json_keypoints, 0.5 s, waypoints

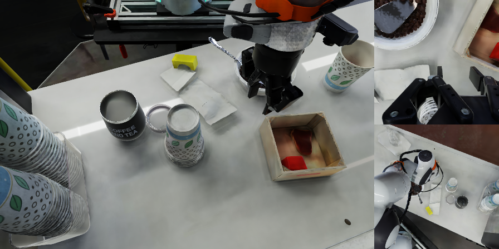R 472 168 108, 7 5 -100, 87 48 8, 44. Camera 745 21 532, -46 -1 -89, 0 100 -2
{"arm": {"points": [463.8, 162.2, 227.8, 444.1, 152.6, 105.5, 500.0, 183.3, 110.8]}}

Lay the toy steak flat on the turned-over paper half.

{"arm": {"points": [516.0, 218.0, 238.9, 507.9, 205.8, 115.6, 534.4, 263.4, 124.8]}}
